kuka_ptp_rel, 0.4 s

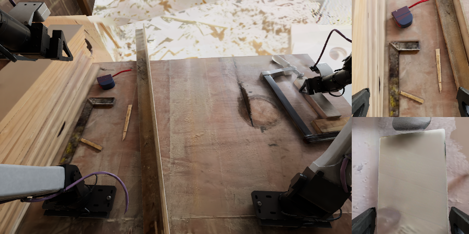R joints -35 138 105 -35 -19 -40, 475 -562 21, 47 7 -88, 16 -99 1, 69. L joints 13 73 89 -75 6 11, 282 347 318, 52 1 -85, 0 -100 -1, 89. Camera -83 3 562, 59 4 -81, 4 -100 -2

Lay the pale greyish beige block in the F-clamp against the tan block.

R: PTP_REL {A1 -0.96, A2 -4.21, A3 1.49, A4 -6.21, A5 -0.33, A6 -0.58}
R: GRIP(89.6)
L: GRIP(89.3)
